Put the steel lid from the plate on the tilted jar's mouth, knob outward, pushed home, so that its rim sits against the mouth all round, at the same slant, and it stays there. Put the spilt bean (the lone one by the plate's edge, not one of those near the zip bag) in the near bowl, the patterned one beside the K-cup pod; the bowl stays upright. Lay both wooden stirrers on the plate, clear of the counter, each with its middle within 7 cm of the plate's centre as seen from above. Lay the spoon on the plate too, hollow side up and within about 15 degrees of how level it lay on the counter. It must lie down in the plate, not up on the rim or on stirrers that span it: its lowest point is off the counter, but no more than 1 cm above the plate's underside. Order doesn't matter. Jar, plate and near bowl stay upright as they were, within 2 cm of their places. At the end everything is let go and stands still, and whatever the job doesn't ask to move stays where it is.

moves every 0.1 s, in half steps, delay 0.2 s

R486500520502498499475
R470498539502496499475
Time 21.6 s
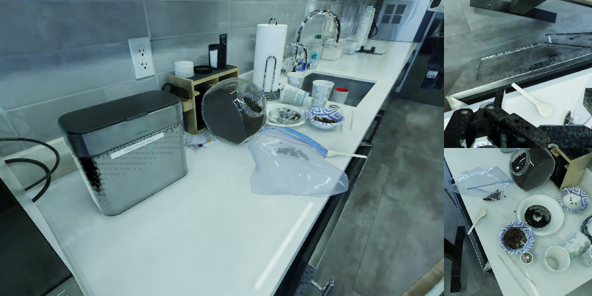C534 R624545375489598483420481443088e649452271

R442500579505490497479
R417502610505486497489
R399514635504484495500
R391524649503484493500
R390538656503484493500
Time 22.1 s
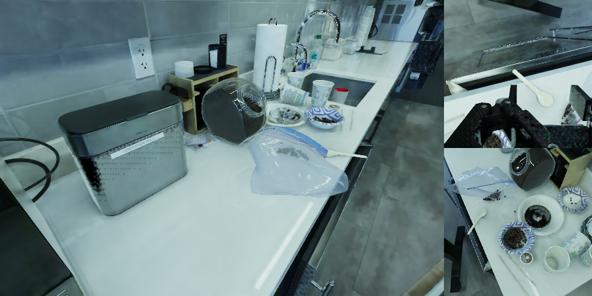C534 R617545383491599486423484438063e647450279

R393546660503482493500
R393552660504482495500
R394554659504482495500
R393558657504482495500
R395560656505482497500
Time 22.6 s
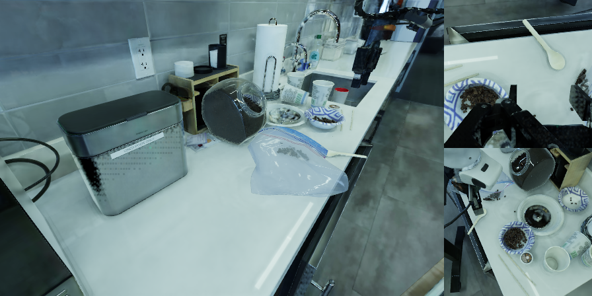C534 R598552408497599489429490431063e633449305

R392564655505480497500
R392568655507480496500
R396566650507482496500
R399566647505482497500
R410556630506484499500
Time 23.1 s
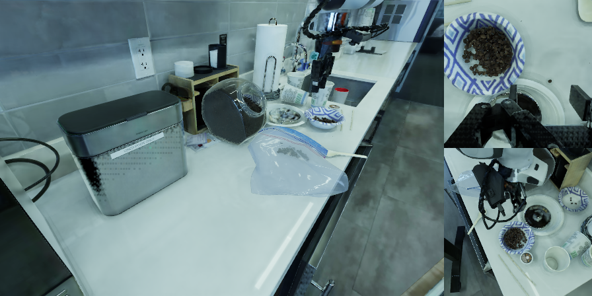C534 R580563432502600493436496423063e617458329

R421548614504486500500
R442532586502490499500
R458518562500492500500
R472504540498494501500
R484496524
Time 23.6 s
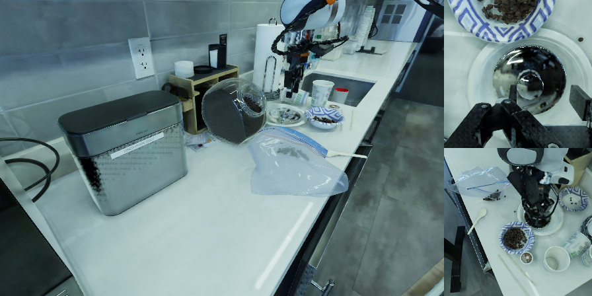C534 R566574451505600498442501419063e606473345

R489492513
R492490507
R495492503
R497494502
R498496504
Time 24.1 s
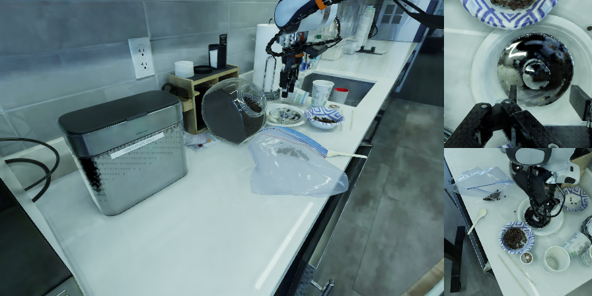C534 R564575455506600498443502418063e604477348

R499498503
R499500503
hold
hold
hold
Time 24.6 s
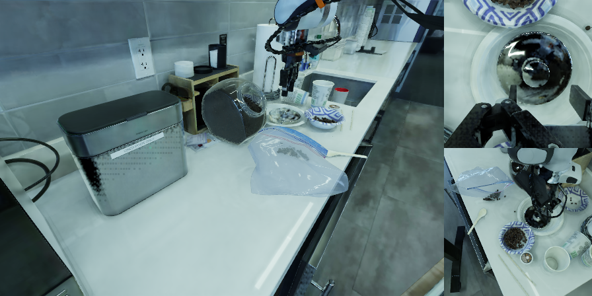C534 R564574455505600497444500417063e604478349

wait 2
R502526499494500494500
R503552498490500487500
R503570501490500483500
R504580507491500482500
R503572510495502484500
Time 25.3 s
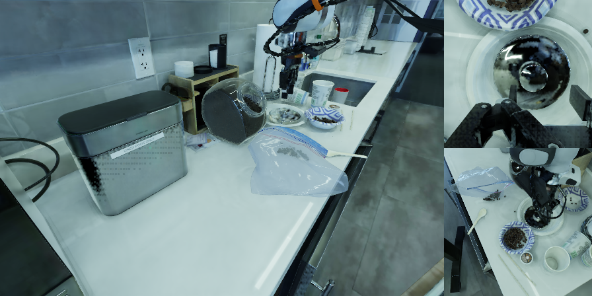C534 R564576454506600494444498417063e603479350

R504560511499502487500
R505544513503502489500
R506532510504502491500
R506516510505504492500
R507506512507504491500
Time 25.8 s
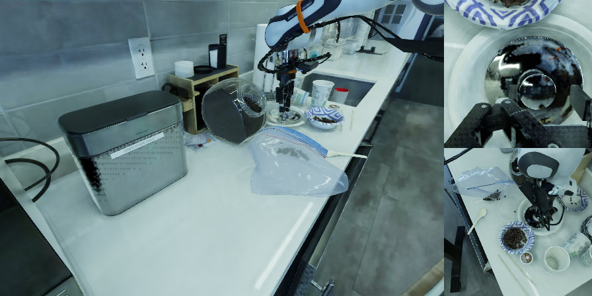C534 R563590453511599488445496417063e600489355

R505500513507504491500
R507498512508502493500
R506500510507502491500
R508500509505502492500
R504500507506502494500
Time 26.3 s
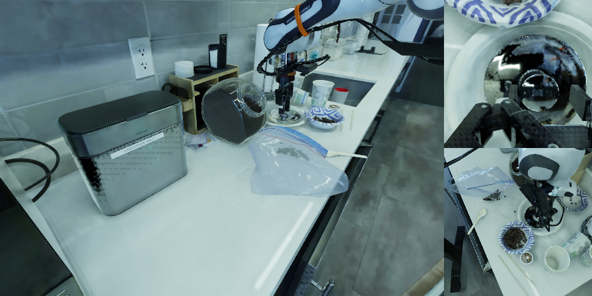C534 R564592454512599488445496417063e599490356

R500500504
hold
hold
hold
hold
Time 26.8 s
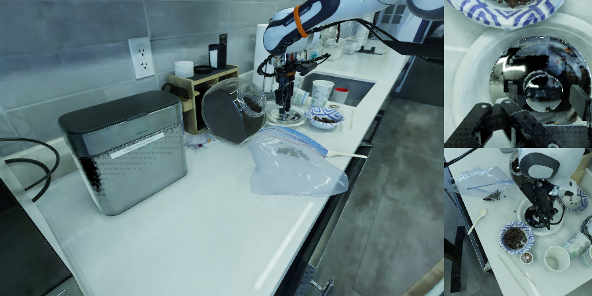C534 R564592455514598490444499417063e599490355

R504502500
R504502500
R503502498
R503502498
R503500498
hold
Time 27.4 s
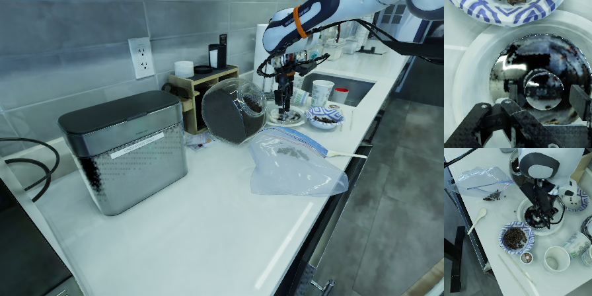C534 R564592455514598490444500417063e599490355

hold
hold
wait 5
R499496498500500500460
R499496498500500500460
R501496497498500501460
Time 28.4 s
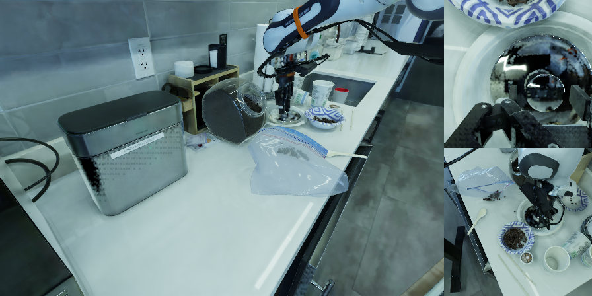C534 R564592455515598490444500417061e599490355

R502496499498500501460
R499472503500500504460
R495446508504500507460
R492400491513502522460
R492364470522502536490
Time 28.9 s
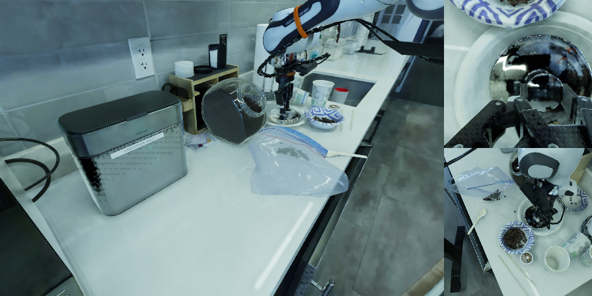C534 R564591455514599491444501417042e599488354

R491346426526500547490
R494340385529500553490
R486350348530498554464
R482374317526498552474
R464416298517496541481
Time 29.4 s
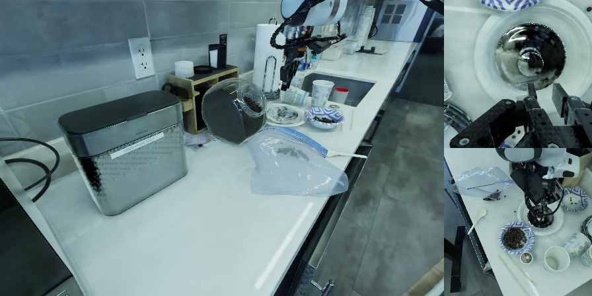C534 R560564455491599511442504419022e608469341

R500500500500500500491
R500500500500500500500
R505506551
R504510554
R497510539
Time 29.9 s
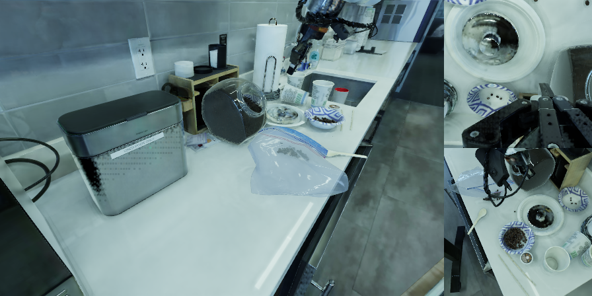C534 R557548436474594520442501419000e620453319

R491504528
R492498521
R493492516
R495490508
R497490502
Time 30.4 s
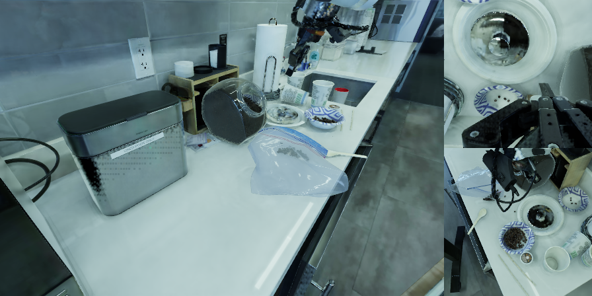C534 R557551442475595520441502419000e618455323

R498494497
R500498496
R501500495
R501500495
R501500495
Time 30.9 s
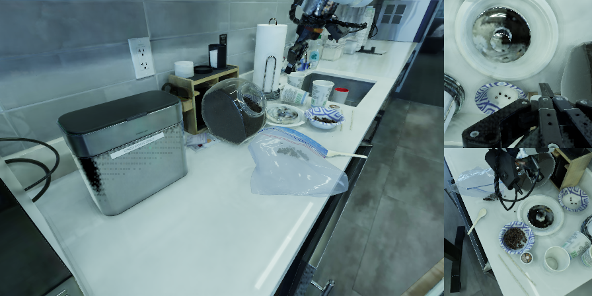C534 R556549443475595520442502419000e618455324

R508522505493500492540
R512542516488500484540
R517578541478500471540
R518606566471500459540
R519630586464500452540
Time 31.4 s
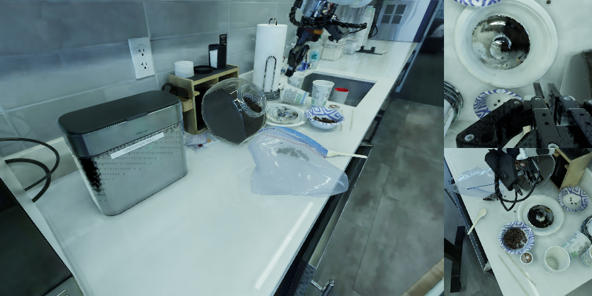C534 R558552442480597515442501418017e616457327

R518644601462498448532
R510640594470498457523
R498624590483498468513
R486588574494498482500
R484564547498498489500
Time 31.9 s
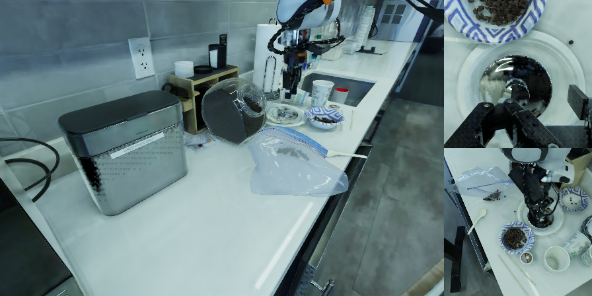C534 R565576450508599491443497418061e605476347

R485546530
R489536521
R490530515
R493528511
R493520511
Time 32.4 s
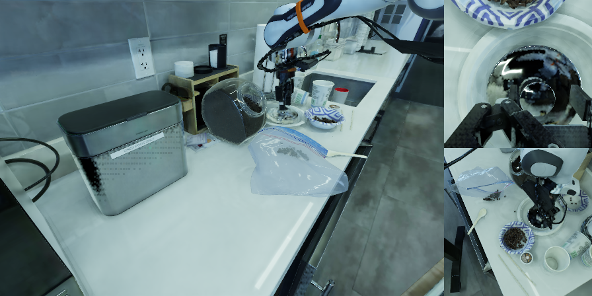C534 R564589456514598488443498418063e600491357

R491512512
R490506515
R490502515507500500500
R490502515507500500500
R490504515
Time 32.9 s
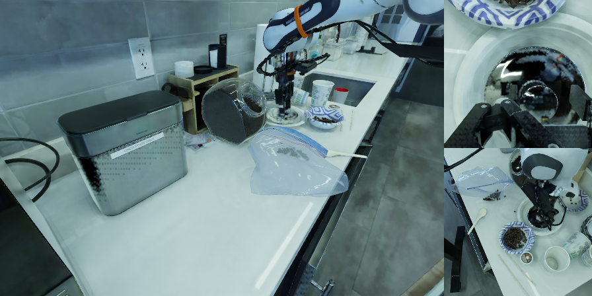C534 R564592455514598487443498418063e600492357

R491504512
R492504507
R493504504
R494502501
hold
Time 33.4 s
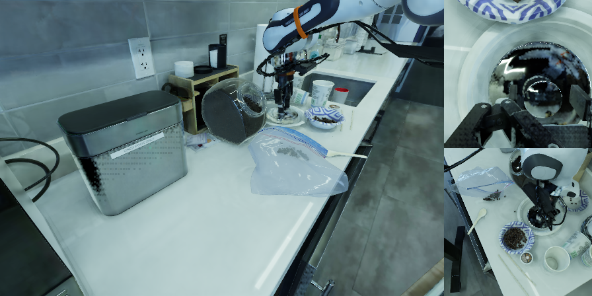C534 R564592457514598490443500418063e599492357

hold
hold
hold
hold
hold
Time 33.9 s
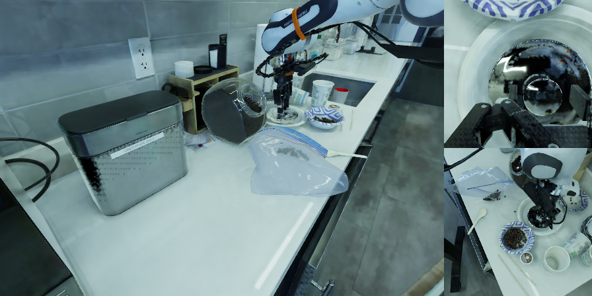C534 R563592457515598491443501418063e599493357

hold
R499500498498500501460
R499498498498500501460
R499498498498500501460
R501500497498500501460
R501474497501500506460
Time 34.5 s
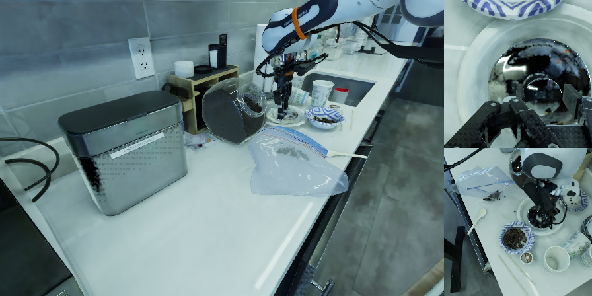C534 R563592457514599491443501418049e599493357

R501446497506500510460
R499398479514500524460
R499358456523500535490
R502334410527498545490
R504328367530496550490
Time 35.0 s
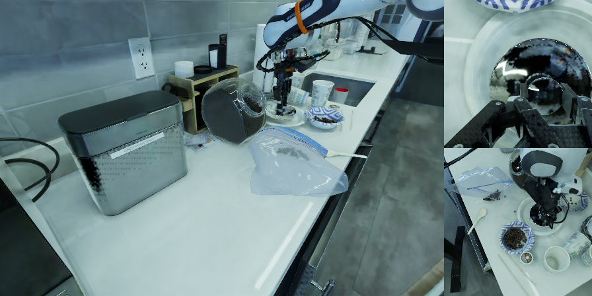C534 R561586460508600496442501419042e601488354

R496342330530496550490
R495368296528494546490
R477412274519494535490
R460442272516494527490
R432456296514494520490
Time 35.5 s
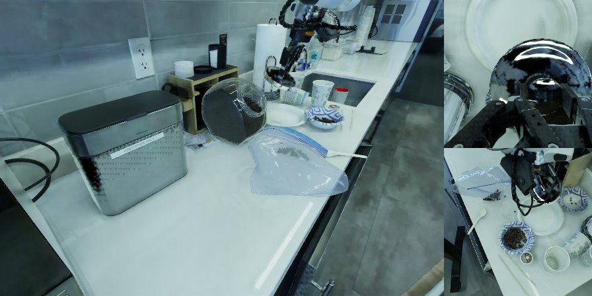C534 R555551450476595518440500420042e614460331

R410454321513494513490
R413460354510496508490
R424466380509498507490
R452478415508498502490
R473486439507500500490
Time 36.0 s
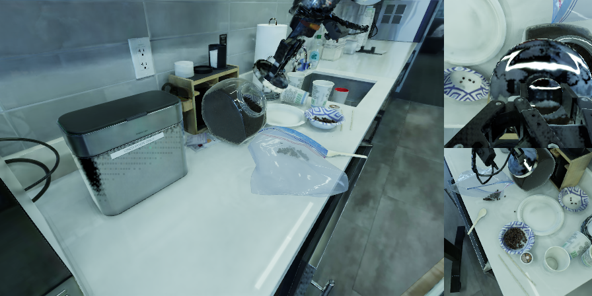C534 R539542419464590523442497419042e623450309

R494492459507500496490
R504496472507498496490
R510498478507498496490
R510498478507498496490
R510498478507498496490
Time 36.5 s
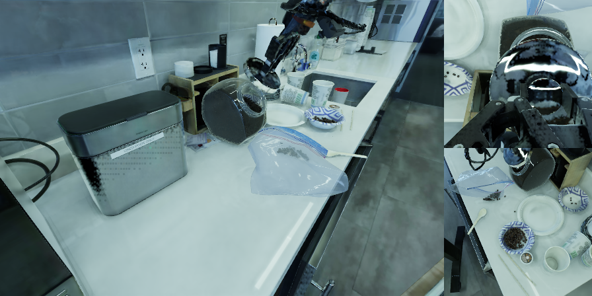C534 R532540413462589524441496419042e624449305

R510496478507498496490
R508496479505498497490
R507496484
R505498492
hold
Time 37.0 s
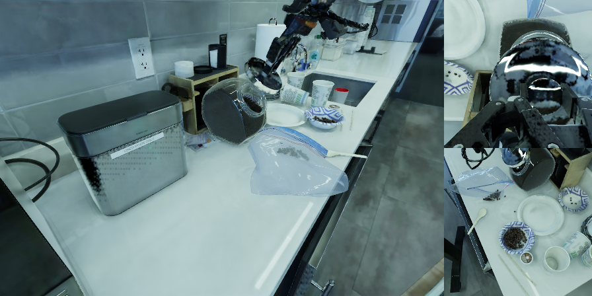C534 R533540410463589526442499419042e625448304

hold
R499502505
R497502507
R497502507
R497502507
R497502507
R497502507
R497502507
R497502507
R498500504
R498498504
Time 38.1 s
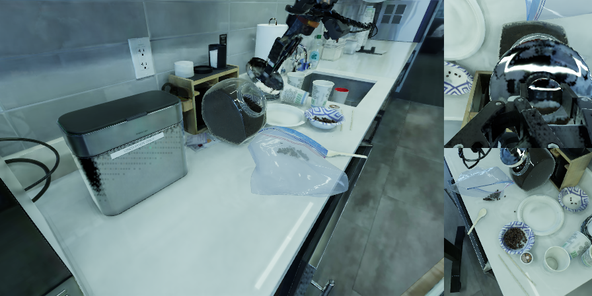C534 R534540409463589526442500419042e626448302

R499498503
hold
hold
hold
hold
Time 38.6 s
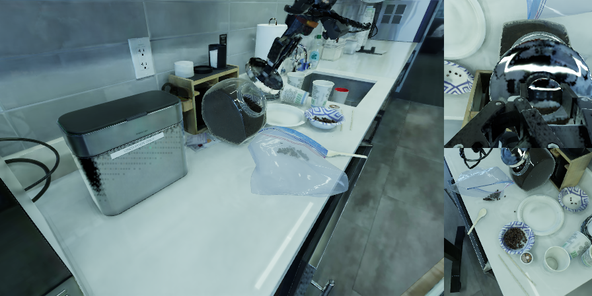C534 R534540410463589526442500419042e625448303

R498524492
R496546486
R495568480
R492580475500502500490
R491568477
R489552481
R487532489
R487522494
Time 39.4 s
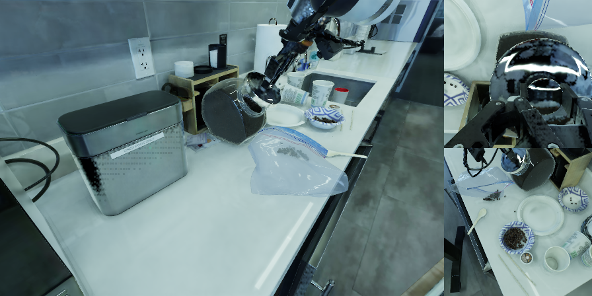C534 R533551408465590526441500419042e622449306

R485516495
R485514498
R486510497
R486506497
R488502496
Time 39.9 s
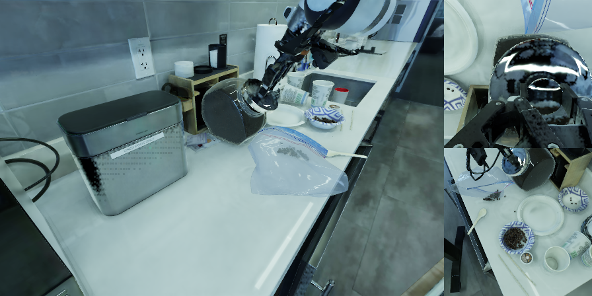C534 R532555409465590526441501419042e620450309

R490498494
R488496496
R486494497
R486494499
R487494501
R485496502
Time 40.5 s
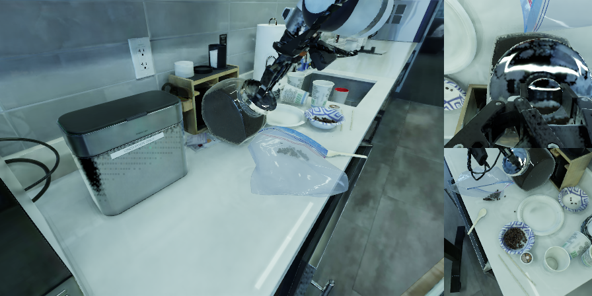C534 R530555409464590527441501419042e620450309

R486498504499500503490
R488504503501500506490
R486506504502500508490
R486506504506500510490
R486506504509498511490
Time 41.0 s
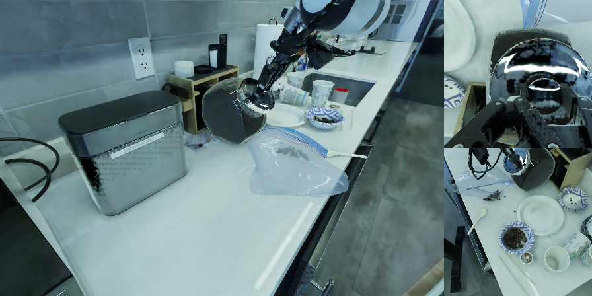C534 R529555410464589527440500420042e619450310

R489506502509498511490
R492508498509496511490
R493506497509496511490
R497506495511496510490
R498508492510496508490
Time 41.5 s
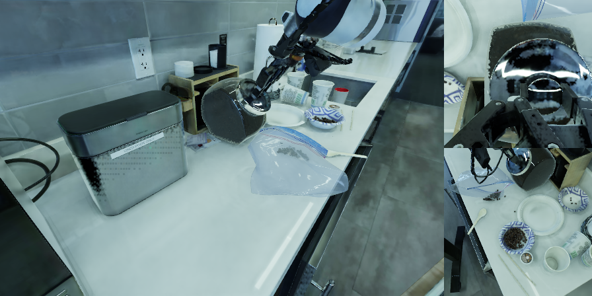C534 R527557411459586530439499421042e618451311

R498508492510496508490
R499510491510496508490
R499510491510496508490
R501512490509496507490
R502512492509496507490
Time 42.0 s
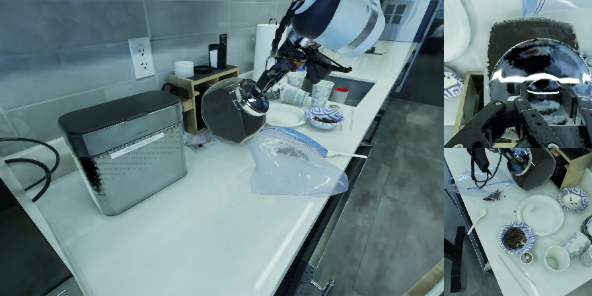C534 R527558411454582533439498420042e617451311

R502512492507496503490
R500510493505496501490
R499508494
R499506494
R499506494
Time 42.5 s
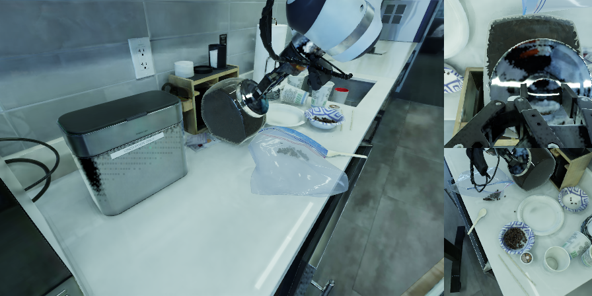C534 R527558411450579536439498420042e616451311

R499506494
R499504494
R500504496
R500504496
R500504496
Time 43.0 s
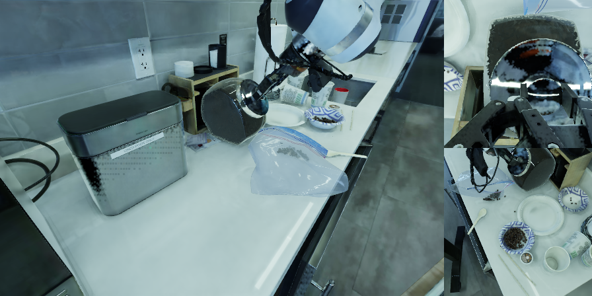C534 R527559411450578537440500420042e616451312

R500504496497500499518
R500502496497500499518
R516486484497500499518
R534466475499500498511
R578464463498494492474
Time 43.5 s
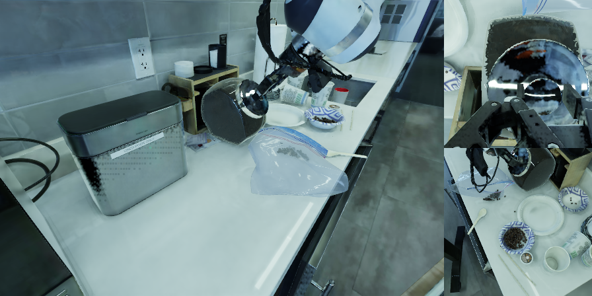C534 R527559410450578537441500419053e616451311

R619464450494488485472
R659496447488478472475
R682526445485470463486
R692552446483466456500
R688566448484462454500
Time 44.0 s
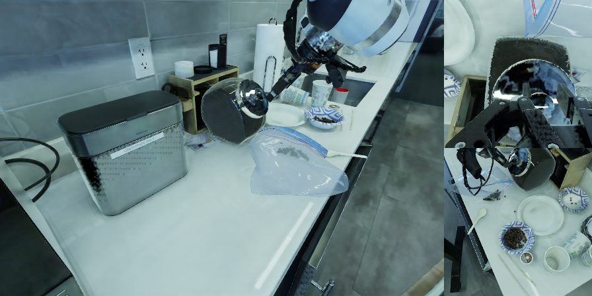C534 R538559405454584529450503413033e622449305

R683570451484460454500
R681570455484458454500
R674566459486458453500
R667562461487460454500
R646552467489466462500
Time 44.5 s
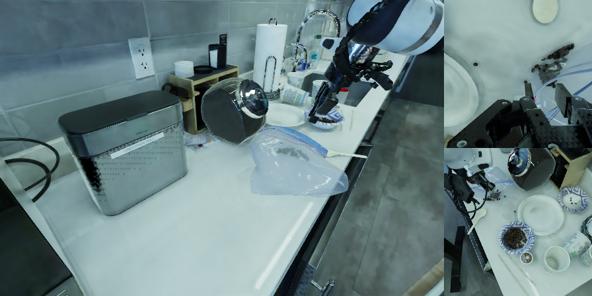C534 R570574396476597510476504403032e628448301

R626546474490472468500
R596532482493480476500
R574522488494486482500
R551508495497492488500
R537500499498496492500
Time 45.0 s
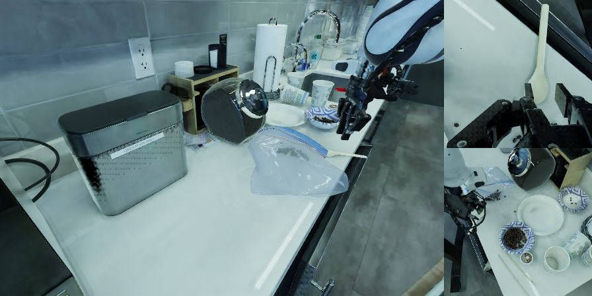C534 R591584390496600500497500400032e629448302

R529496501
R527494502
R527494502
R525492504
R523492503
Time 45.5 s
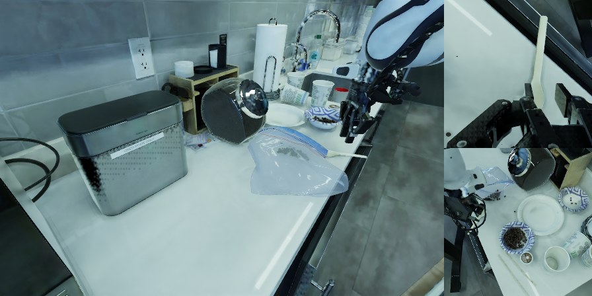C534 R594585389498600499500499400032e629448303

R514492503
R505492501
R500492500
R497492499
R497494499
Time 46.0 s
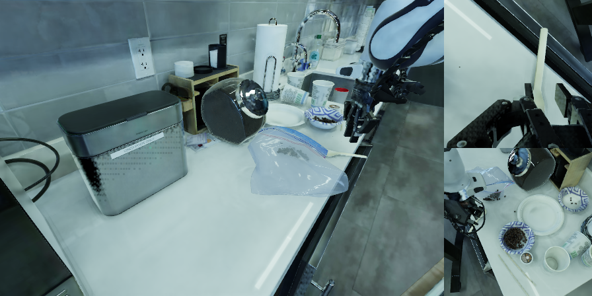C534 R597585390500600499500499400032e630448303

R497498499
hold
R496502498
R496502498
R496502498
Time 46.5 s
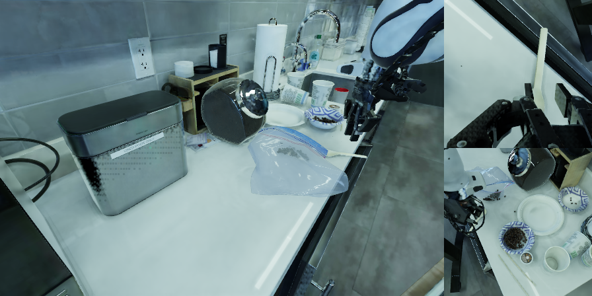C534 R597584390500600499500499400032e630448302

R496502498
R497502499
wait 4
R500524496500502500500
R502546492502504499500
R501562490
R500570493503506501500
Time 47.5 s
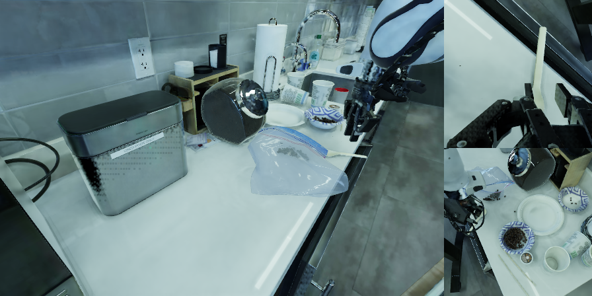C534 R597585389500600499499499400032e630448303

R497564499
R496552505
R495540508
R496534509
R496528509
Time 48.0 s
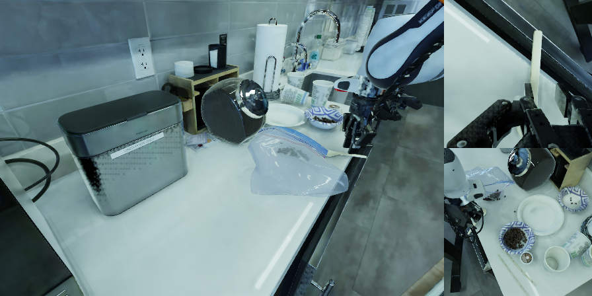C534 R598595387501600498496498400032e628449309

R496524509
R498522508
R498520508
R498516508504500502488
R498514508504500502488
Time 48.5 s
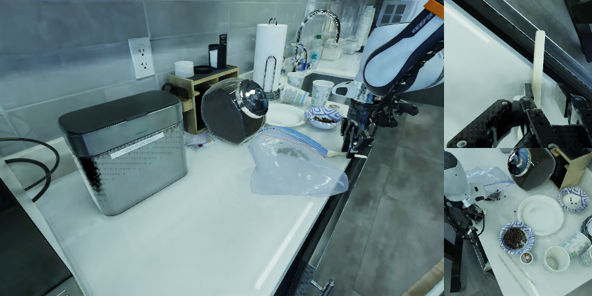C534 R597598387501600498496498400032e626450312

R498512508505500501483
R496510509505500501492
R498510508505500501481
R497510507504500502488
R499510505503500501490
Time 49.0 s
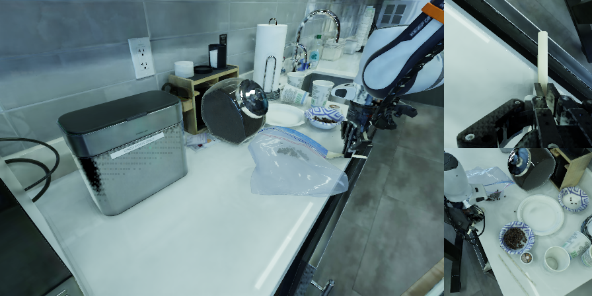C534 R597599387501600498496498400010e626450313

R499510503501500502490
R499490503500500500490
R497470507
R487446524
R477422544
R472414551
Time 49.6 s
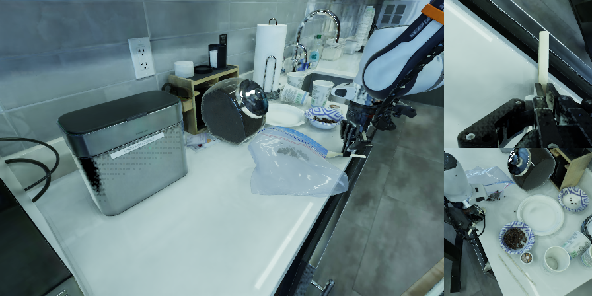C534 R597599389500600500496500400010e626450313

R471416550
R478434534
R485450521
R491464508
R496474500
